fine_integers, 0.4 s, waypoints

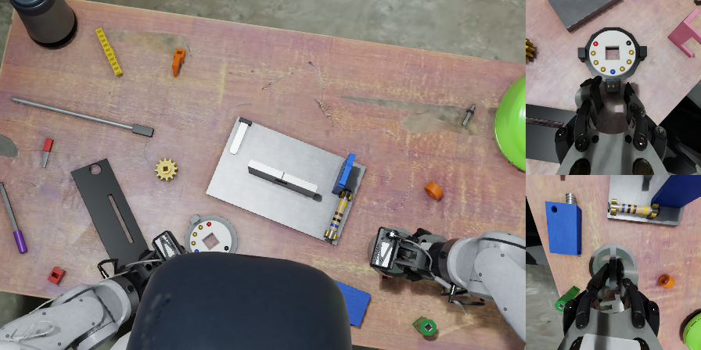R 264 -251 84, 6 50 -87, 99 -13 0, 12. L 186 144 21, 49 -51 -71, -72 -70 0, 36. Camera 181 -15 1303, 15 2 -99, 15 -99 0
26354,-25085,8422,-20589,-18109,-5528,1178,18613,14397,2082,24468,-10331,10063,3558

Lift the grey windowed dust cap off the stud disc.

26295,-25079,8398,-20583,-18089,-5520,0,17295,15390,4268,24459,-10501,9982,3512
